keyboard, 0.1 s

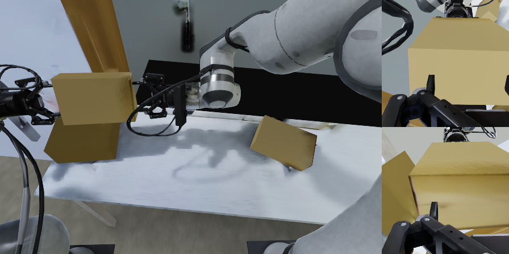R -170 462 478, -100 7 1, -6 -88 47, 88. L -388 455 449, 97 6 25, 7 88 -47, 88. Camera 711, 3 79 61, 100 -4 0

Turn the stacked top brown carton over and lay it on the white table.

R> d9 f1 i4 q1 j1 x1 L> d10 i4 e1
